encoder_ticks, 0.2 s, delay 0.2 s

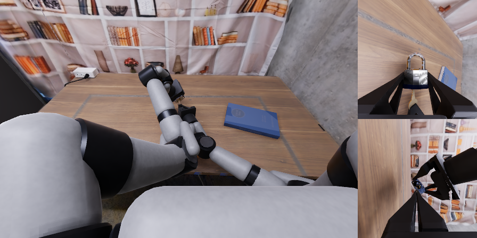R joints -5 21 -50 -105 -75 30 0, 566 51 100, 93 35 -5, 6 0 100, 1. L joints -10 -36 18 -104 -7 88 -5, 634 63 107, 55 -41 -73, 14 -82 56, 50. Torso joints 680. Base. Camera 62 58 541, 69 0 -72, 0 -100 0
1989,2282,1481,851,1198,2394,2046,1,1932,1634,2247,861,1969,3047,1990,50,680,0,0,2048

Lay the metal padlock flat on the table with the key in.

1999,2270,1499,856,1184,2375,2044,0,1931,1634,2247,860,1970,3045,1990,9,680,0,0,2048
